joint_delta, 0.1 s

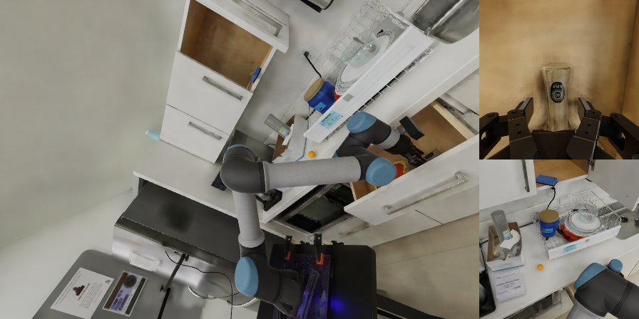R joints -229 -36 93 -147 -90 25, 532 -414 -136, 0 0 -100, -96 -28 0, 56. Camera -5 -777 551, 49 86 -16, 30 -34 -89

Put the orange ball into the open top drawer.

R500494500508500500499
